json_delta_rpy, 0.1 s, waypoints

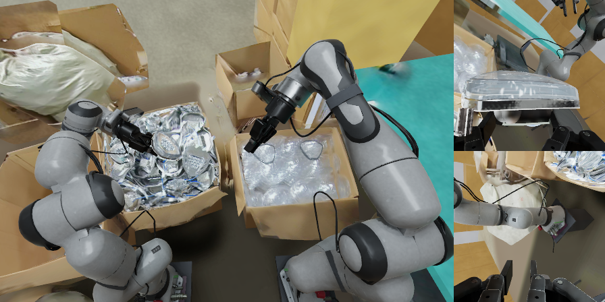R 293 -83 941, -52 63 -58, 37 -44 -81, 25. L 410 242 780, -44 -85 -29, -75 17 64, 67. Camera -107 -7 1551, 54 0 -84, -5 -100 -3

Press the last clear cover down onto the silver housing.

{"right": {"position": {"x": 0.0, "y": -0.4, "z": 0.2}, "rotation": {"roll": 0.2, "pitch": 0.0, "yaw": 0.0}, "grip": 0.30}, "left": {"position": {"x": 27.7, "y": 112.0, "z": -2.8}, "rotation": {"roll": 23.1, "pitch": 7.7, "yaw": 15.2}, "grip": 0.31}}
